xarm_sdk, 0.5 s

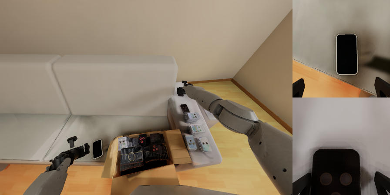R 869 -329 246, 57 -7 -82, -11 -99 0, 80. L 314 516 235, 47 18 -87, 36 -93 0, 89. Base. Camera 158 59 971, 66 0 -75, 0 -100 0
right.set_servo_cartesian([869.3, -328.6, 246.4, 180.0, -35.2, -6.5])
right.set_gripper_position(755)
left.set_servo_cartesian([313.6, 515.9, 234.5, -180.0, -30.1, 21.1])
left.set_gripper_position(840)
base.move(0.0, 0.0, 0.0)

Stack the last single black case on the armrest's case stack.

right.set_servo_cartesian([868.8, -324.6, 246.4, 179.6, -35.3, -6.2])
right.set_gripper_position(767)
left.set_servo_cartesian([313.6, 515.9, 234.5, -179.9, -30.1, 21.1])
